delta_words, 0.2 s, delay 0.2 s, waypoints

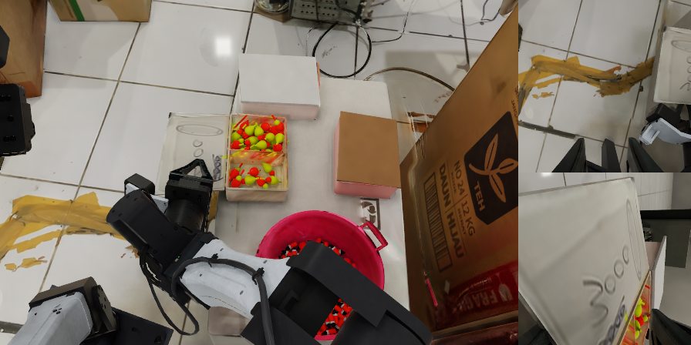R -81 653 308, 9 45 89, 14 -89 44, 56. L -264 424 259, -4 88 47, 99 -2 12, 27. Camera 713, 3 90 44, 100 -4 0

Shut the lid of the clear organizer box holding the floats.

R right 12 up 41 near 1 tipaway 1 cw 9 tipleft 24 close 1 L right 1 near 1 tipaway 0 close 1
